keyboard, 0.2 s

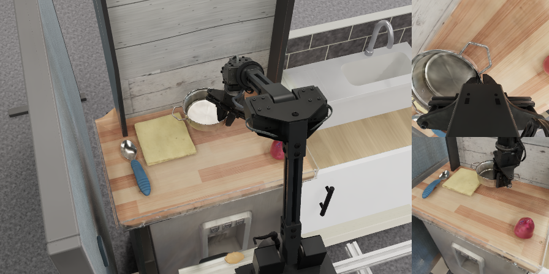R 42 838 664, -10 99 6, 86 12 -49, 6. Camera 897, 0 81 59, 100 0 0

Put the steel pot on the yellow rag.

> a18 r1 s6 q1 x6
